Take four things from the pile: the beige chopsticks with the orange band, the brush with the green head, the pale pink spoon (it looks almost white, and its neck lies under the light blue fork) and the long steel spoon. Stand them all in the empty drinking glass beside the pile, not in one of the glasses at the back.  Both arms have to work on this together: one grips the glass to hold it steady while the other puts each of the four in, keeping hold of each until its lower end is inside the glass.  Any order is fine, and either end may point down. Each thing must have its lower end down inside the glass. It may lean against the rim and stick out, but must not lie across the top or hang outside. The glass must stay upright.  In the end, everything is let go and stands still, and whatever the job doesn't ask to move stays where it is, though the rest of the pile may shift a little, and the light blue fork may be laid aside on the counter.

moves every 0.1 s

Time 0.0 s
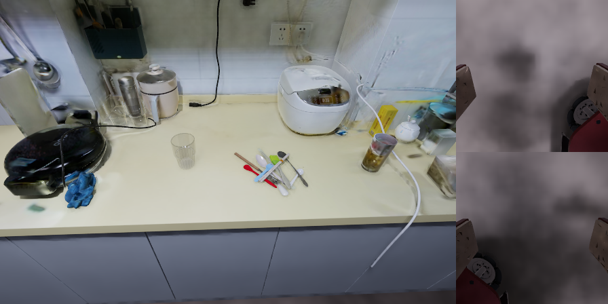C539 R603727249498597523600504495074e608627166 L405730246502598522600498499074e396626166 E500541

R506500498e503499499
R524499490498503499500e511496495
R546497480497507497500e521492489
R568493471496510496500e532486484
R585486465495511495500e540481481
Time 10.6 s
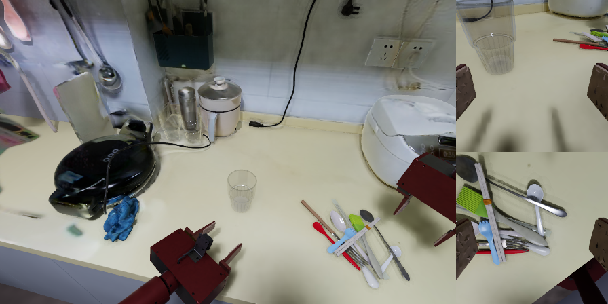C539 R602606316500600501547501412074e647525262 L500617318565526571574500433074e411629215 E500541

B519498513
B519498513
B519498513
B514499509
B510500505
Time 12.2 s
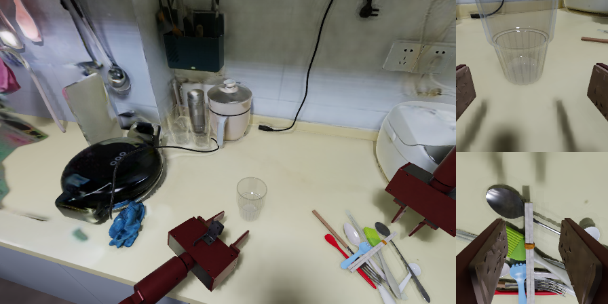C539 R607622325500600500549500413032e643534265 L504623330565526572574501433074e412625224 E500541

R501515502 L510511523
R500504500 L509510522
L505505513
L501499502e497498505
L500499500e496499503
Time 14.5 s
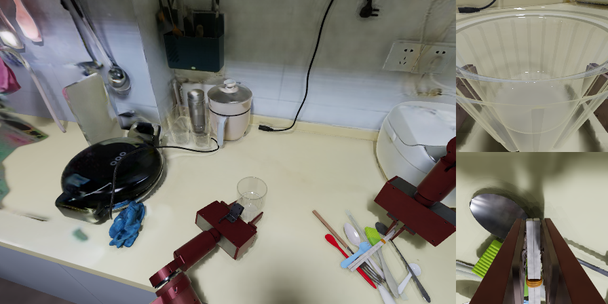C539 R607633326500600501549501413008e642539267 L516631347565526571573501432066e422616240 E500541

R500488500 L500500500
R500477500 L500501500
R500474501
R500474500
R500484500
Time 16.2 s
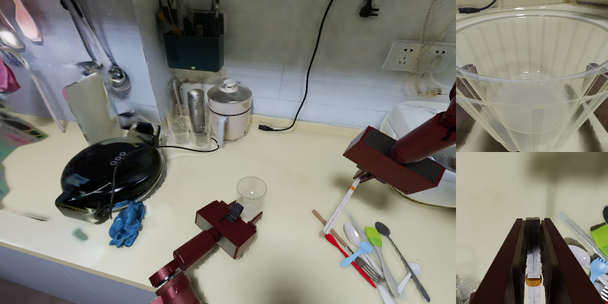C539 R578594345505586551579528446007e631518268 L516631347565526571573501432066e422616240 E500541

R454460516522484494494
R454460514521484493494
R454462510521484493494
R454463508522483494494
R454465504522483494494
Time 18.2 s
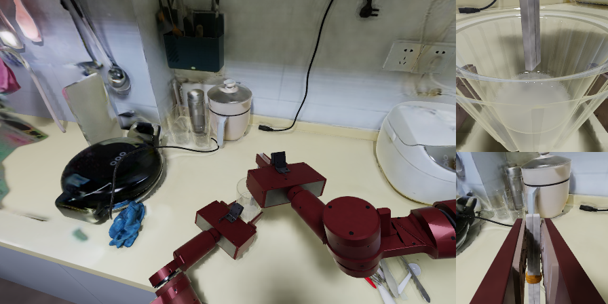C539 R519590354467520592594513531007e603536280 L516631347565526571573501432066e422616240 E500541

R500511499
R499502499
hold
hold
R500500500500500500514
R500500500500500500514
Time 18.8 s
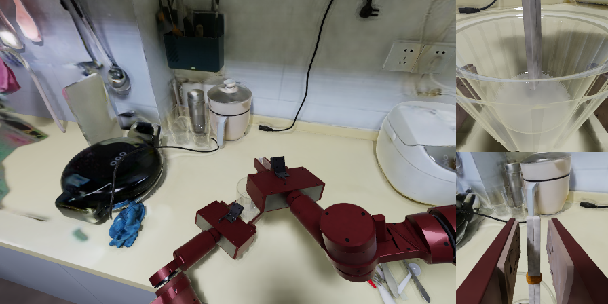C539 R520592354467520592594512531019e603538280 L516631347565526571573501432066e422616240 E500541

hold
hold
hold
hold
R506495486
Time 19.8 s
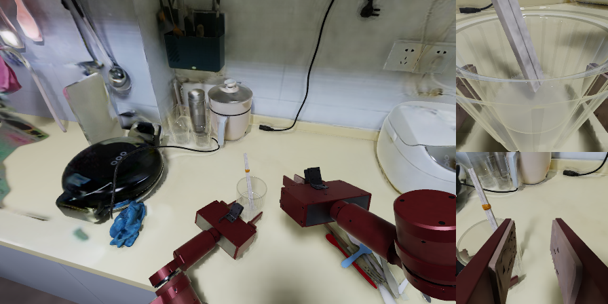C539 R539595339472546584596513525021e619523274 L516631347565526571573501432066e422616240 E500541

R560521485474504494500
R559521485474504494500
R559521484474504494500
R558521484474504495500
R558522483474505495500
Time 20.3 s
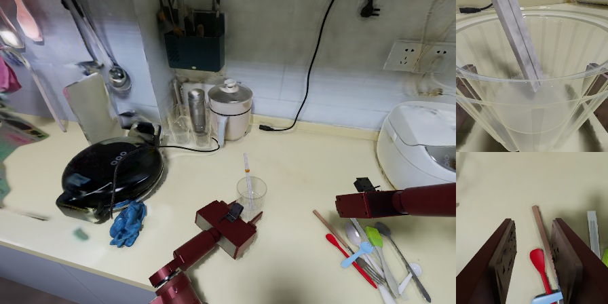C539 R571607330484583553599510514021e636512262 L516631347565526571573501432066e422616240 E500541

R558522482474505494500
R556523482473505494500
R556523482473505494500
R552522484476504494500
R548523484478503495500
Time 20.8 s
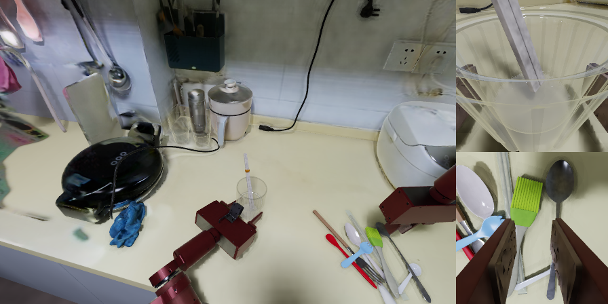C539 R602619321498600509600501504021e643520262 L516631347565526571573501432066e422616240 E500541

R529525490487502497500
R511527495495501499500
R504516498
R501504500
hold
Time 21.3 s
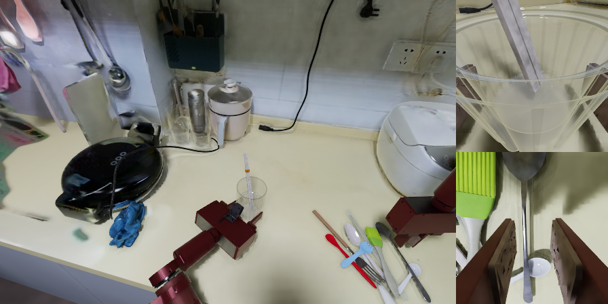C539 R608628318500600500600500502021e643526264 L516631347565526571573501432066e422616240 E500541

hold
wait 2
R497510500
R493519499
R495519499
R498516500
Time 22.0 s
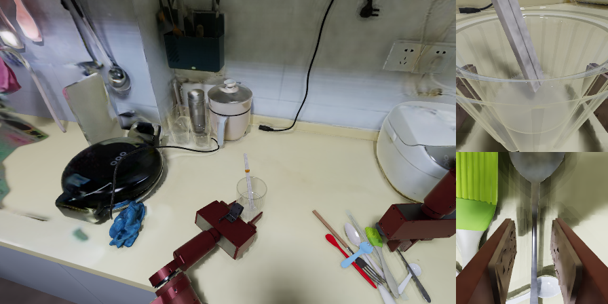C539 R606634318500600500600500503021e642529266 L516631347565526571573501432066e422616240 E500541

R500509500
R500505499
R500502500499500499480
R500501500499500499480
hold
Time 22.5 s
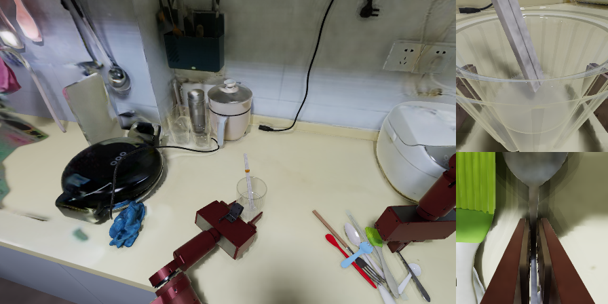C539 R605636319501600500600499503003e641530266 L516631347565526571573501432066e422616240 E500541

hold
hold
R500488500
R500477500
R500473501
R500474501
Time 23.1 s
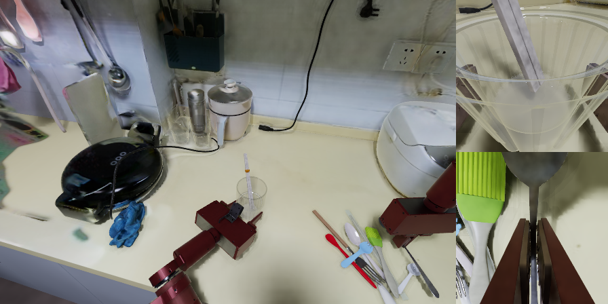C539 R605628318501600499600499503003e641527265 L516631347565526571573501432066e422616240 E500541

R500485501
R500496500
hold
hold
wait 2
R488491507506499501498
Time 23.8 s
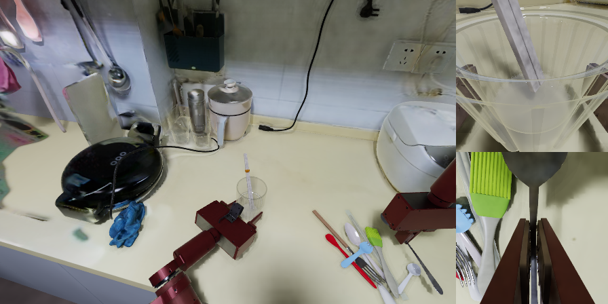C539 R604625319501600501600499503003e641524264 L516631347565526571573501432066e422616240 E500541

R475482513511498502498
R463473518516496502498
R456468522519496502498
R452465523520495502498
R451465521521494502498
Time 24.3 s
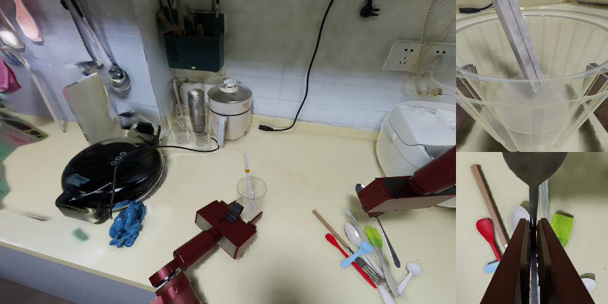C539 R583609329496595532600501509003e636513263 L516631347565526571573501432066e422616240 E500541

R451465519522494502498
R450465518521494502498
R449465517522494503498
R449466515522494503498
R449467514523494502498
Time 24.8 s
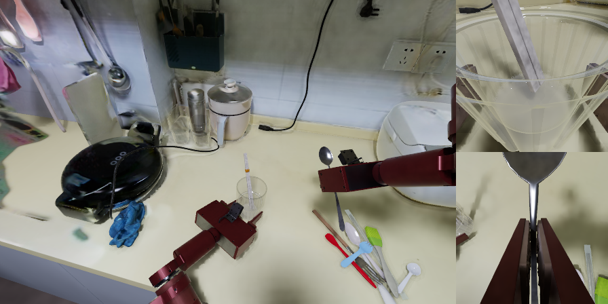C539 R556591339487573567598500518003e622503264 L516631347565526571573501432066e422616240 E500541

R447468513524494502498
R445469511524493501498
R445469511525493501498
R447475510523494502498
R448481509521495502498
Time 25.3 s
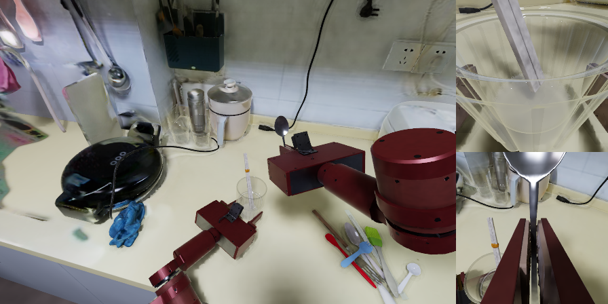C539 R528575346477536590596493528003e602506271 L516631347565526571573501432066e422616240 E500541

R453490510517496502498
R455497511515496502498
R466513508511497501498
R476526505507498501498
R487534502
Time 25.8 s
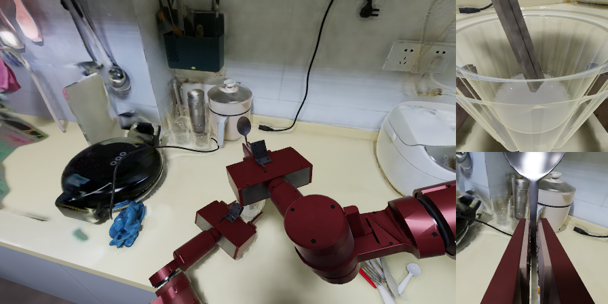C539 R509580351471516594595490531003e587523277 L516631347565526571573501432066e422616240 E500541

R496537500e500541509
R500538500e504543508
R501538500
R500530499
R500524499
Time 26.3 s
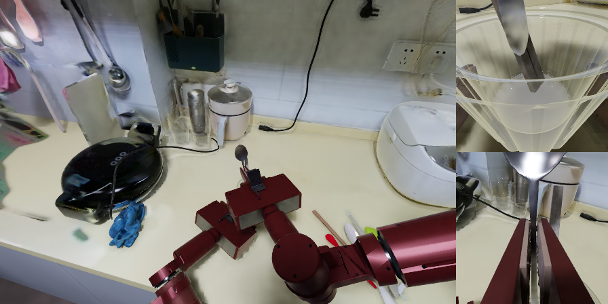C539 R509598351471516594594489531003e586540280 L516631347565526571573501432066e422616240 E500541

R500520500e505525501
R499518500e506526501
R501511501
R500502500
hold
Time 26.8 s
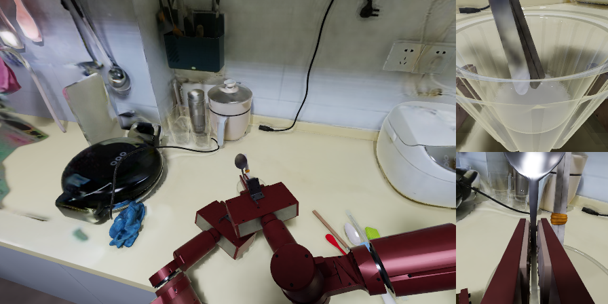C539 R509604351471516594595489531003e587548280 L516631347565526571573501432066e422616240 E500541

hold
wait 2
R500500500500500500514
R500500500500500500514
hold
hold
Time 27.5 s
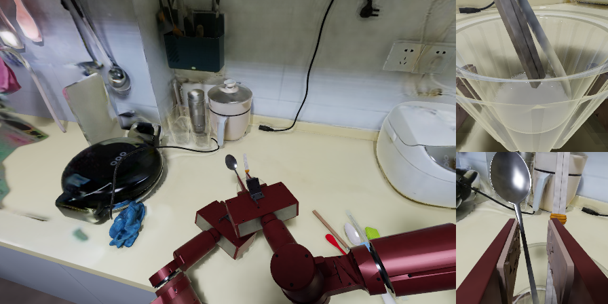C539 R509604351471516594595489531016e587548281 L516631347565526571573501432066e422616240 E500541

hold
hold
R505496486
R510491473
R523495473492502500500
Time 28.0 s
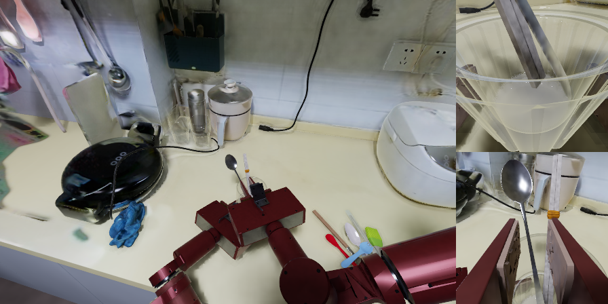C539 R512602344471518594595490531016e591545280 L516631347565526571574501432066e422616240 E500541

R536500477485504500500
R545505484480506501506e546478498
R550511492477507502506e552480495
R553511493476507502505
R553511493476507502500
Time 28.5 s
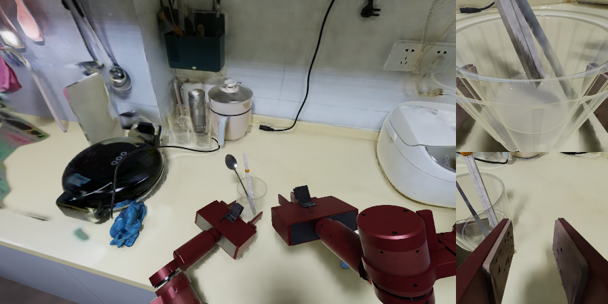C539 R538607336481554582598503521025e613532278 L516631347565526571573501432066e422616240 E500541

R553511493475508502505
R552511492475507502500
R552511492476508502505
R552511491476508503500
R552511491475508503505
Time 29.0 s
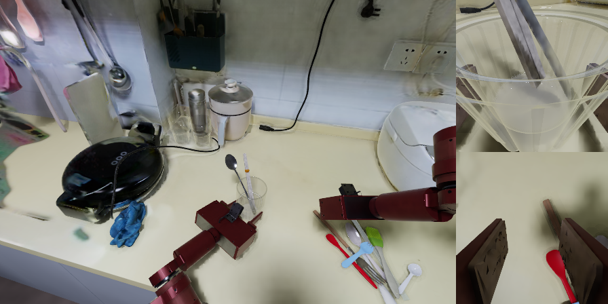C539 R565613331487585551599512506034e635524268 L516631347565526571573501432066e422616240 E500541

R552511491475508502500
R551512491475508502505
R551512490475509503500
R545513491477508502500
R541514491479506502500
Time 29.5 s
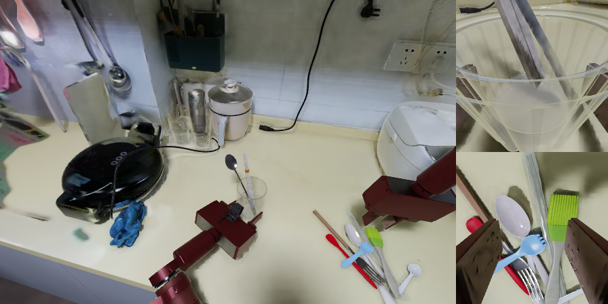C539 R592620326488599511598513486040e644531264 L516631347565526571573501432066e422616240 E500541

R524520494487504501500
R511525497494503500500
R504514499
R501504499
hold
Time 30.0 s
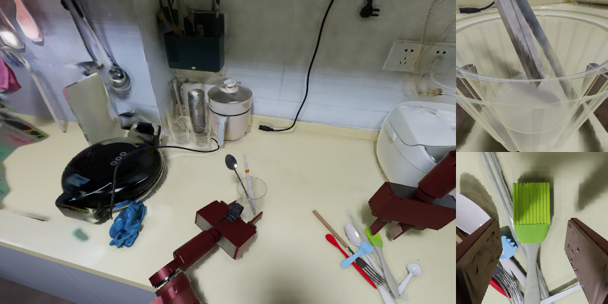C539 R597627324488599502598512482040e643537265 L516631347565526571573501432066e422616240 E500541

hold
R499510501500499501506
R497521502501499501506
R497520501
R498515500
R498510501
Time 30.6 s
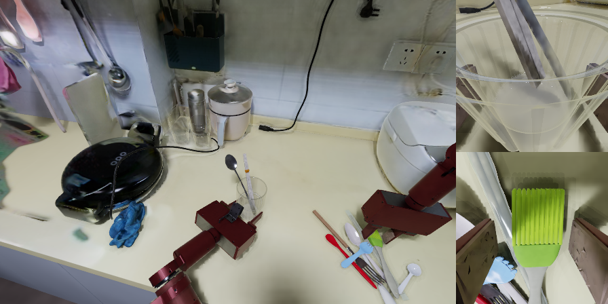C539 R596634325487599503598514483046e643541266 L516631347565526571573501432066e422616240 E500541

R499506500
R500502500500500500460
R500500500500500500460
R500500500500500500470
R500500500500500500470
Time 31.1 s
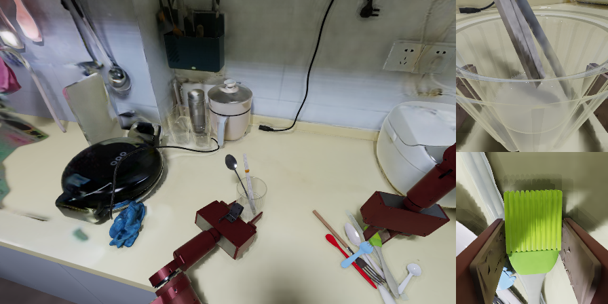C539 R595635325487599503598514483032e643541266 L516631347565526571573501432066e422616240 E500541

R500500500500500500470
R500489500
R500477500
R500474500
R500473500
R500484500
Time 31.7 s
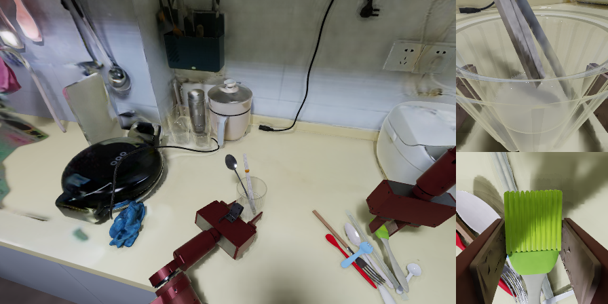C539 R595625325487599503598514484032e643536265 L516631347565526571573501432066e422616240 E500541

R500496501
hold
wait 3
R489489506505499500490
R477477513511498500490
R466467519517496500490
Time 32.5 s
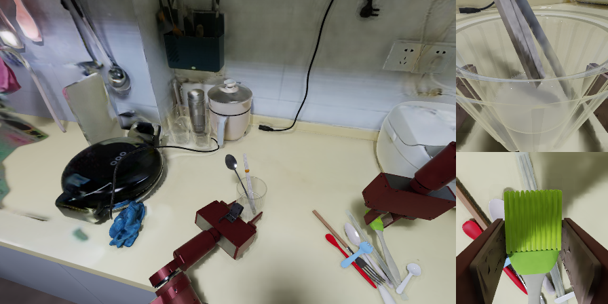C539 R589618329487598514598515487032e642532265 L516631347565526571573501432066e422616240 E500541

R460460522521495500490
R456457521522494500490
R457458519522494500490
R455456517524495500490
R454457515524495500490
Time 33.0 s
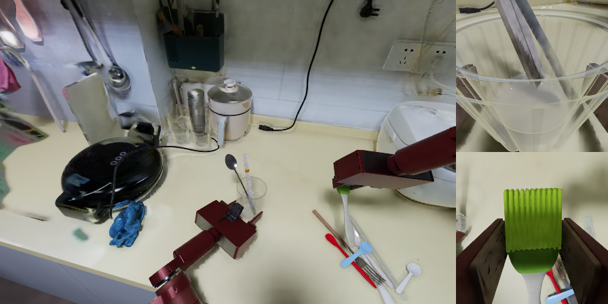C539 R565595340484584552598517502032e636519265 L516631347565526571573501432066e422616240 E500541

R452457513524493500490
R452458511525494500490
R452460509526494499490
R450461507526493499490
R449465506526493499490
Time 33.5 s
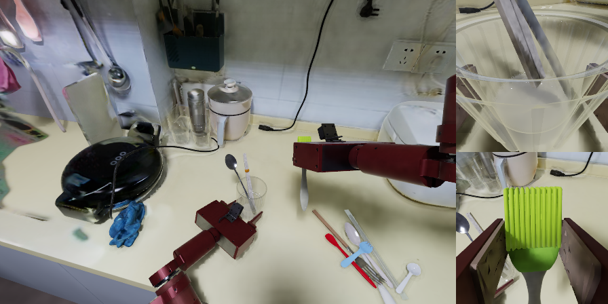C539 R539574346477551583597511520032e621512269 L516631347565526571573501432066e422616240 E500541

R449470505526494499490
R451481506522495500490
R454491508518495500490
R463508508513497499490
R470522505510498499490
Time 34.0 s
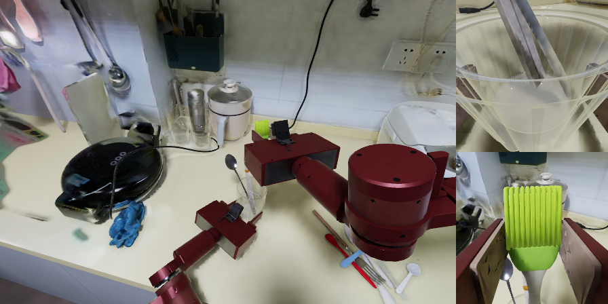C539 R516569350470520593595501530032e602520277 L516631347565526571573501432066e422616240 E500541

R485533502504498500490
R495539499
R500538500
R499537500
R499531499
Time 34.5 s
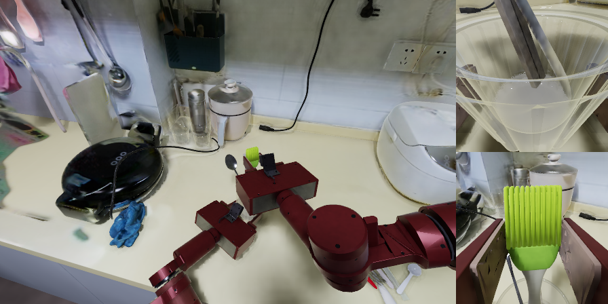C539 R514588350469519593595501531032e597535280 L516631347565526571573501432066e422616240 E500541

R499524499
R500520500
R500519500
R500510500
R500502500
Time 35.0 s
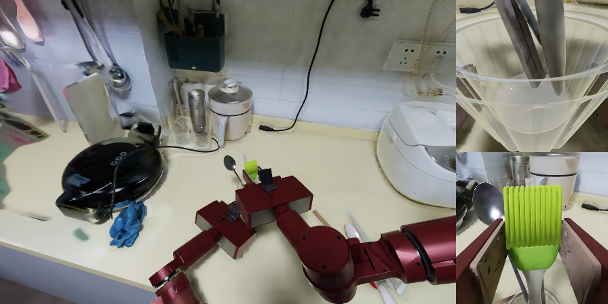C539 R514597350469519593595500531032e596542281 L516631347565526571573501432066e422616240 E500541

Re501505500
Re501505500
hold
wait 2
R500500500501500500514
R500500500501500500513
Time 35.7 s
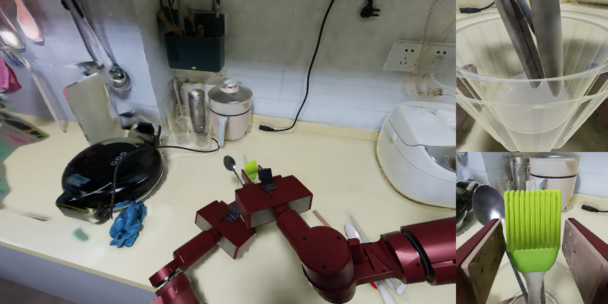C539 R514597350469518593595500532042e596543281 L516631347565526571573501432066e422616240 E500541

R500500499500500500507
hold
hold
hold
R505495486
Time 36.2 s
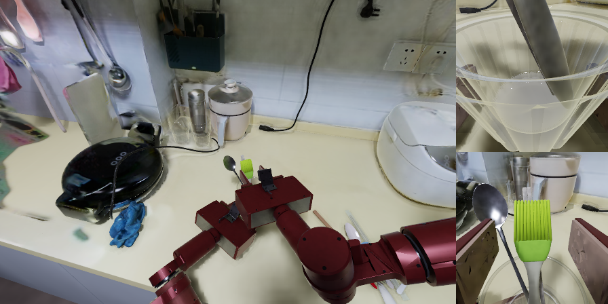C539 R514597348469518593595500532045e597542281 L516631347565526571574501432066e422616240 E500541

R510490473499500500500
R524497474491500497500
R536505477483500494500
R541511486479501493500
R544516491476500492500
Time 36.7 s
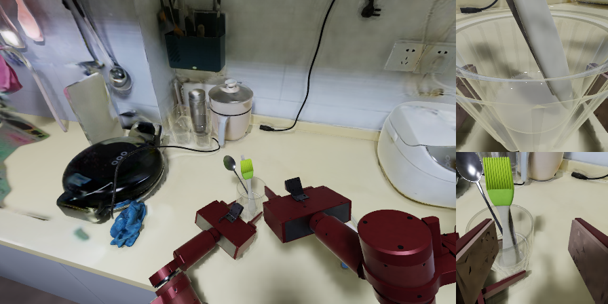C539 R530599337472545585595500531045e610529278 L516631347565526571573501432066e422616240 E500541

R545517493475500492500
R545516493475501492500
R544517493475501492500e528481485
R544517493475501493500e526492488
R544518491474502493500
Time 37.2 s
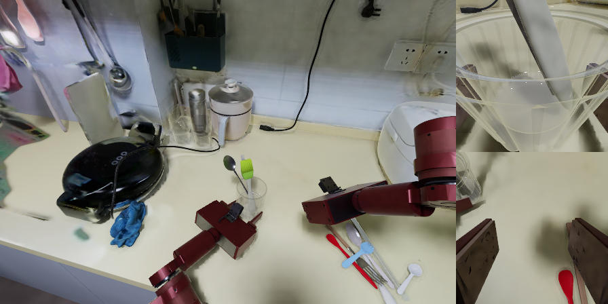C539 R554609333483583553595499532045e625517270 L516631347565526571573501432066e422616240 E500541

R545517491474501492500
R544518491474501492500
R544519490474502492500
R540519491476502493500
R535520491479500493500
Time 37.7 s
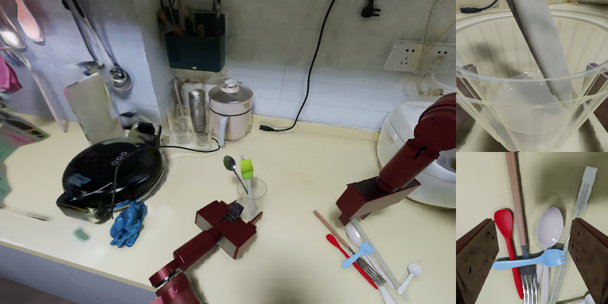C539 R578619328498599510595499531045e628525272 L516631347565526571573501432066e422616240 E500541

R522524494486500496500
R509526497494501498500
R502515498
R500504499
hold
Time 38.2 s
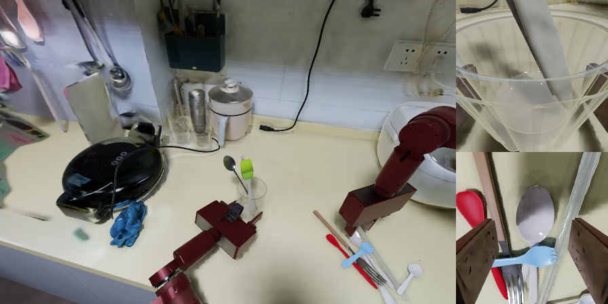C539 R582627327501600501595499531045e625532274 L516631347565526571573501432066e422616240 E500541

hold
R501509500499500500491
R502519501499501500491
R501519501
R500515500
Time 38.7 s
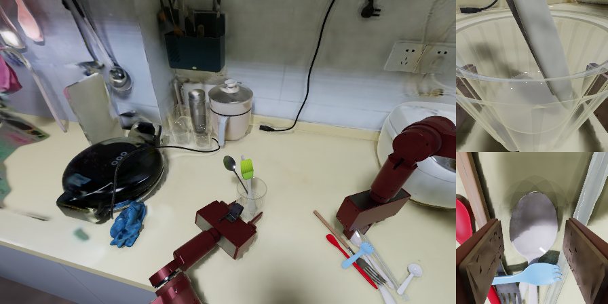C539 R582633327500600500595500530038e624535275 L516631347565526571573501432066e422616240 E500541

R500509499
R501505499
R500502500500500500463
R500501500500500500463
R500500500500500500470
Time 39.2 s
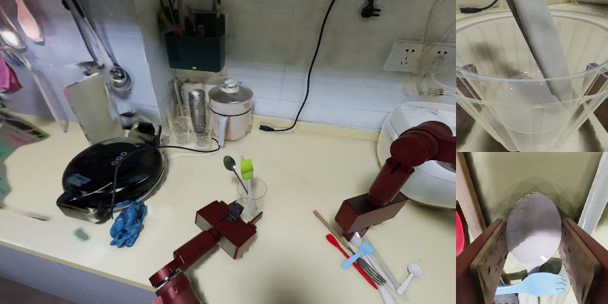C539 R583635327500600500595500530032e623537276 L516631347565526571573501432066e422616240 E500541

R500500500500501500470
R500500500500500500470
R500498500
R500497500
R498497511
R496498522
R494499525
R494498525
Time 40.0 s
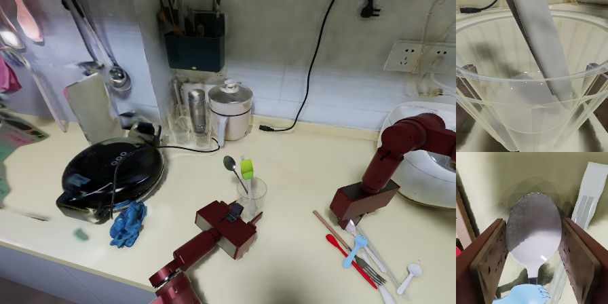C539 R582634336501600501595499530032e619538277 L516631347565526571573501432066e422616240 E500541

R496493518504501502490
R498488512509501504490
R502485505511500504490
R504484501512500504490
R505483498513500504490
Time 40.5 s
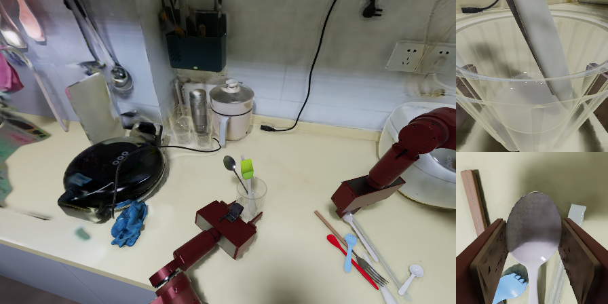C539 R581627340494598518595500530032e626533274 L516631347565526571573501432066e422616240 E500541

R506483497513500504490
R506485496512500504490
R506486497512500504490
R503492498507500502490
R502497499
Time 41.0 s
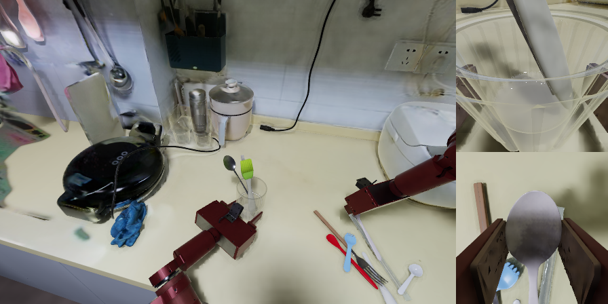C539 R583621339489593536595500530032e639526266 L516631347565526571573501432066e422616240 E500541

R501499500
hold
hold
R500484498504500502490
R501468496507500503490
R496457497511500503490
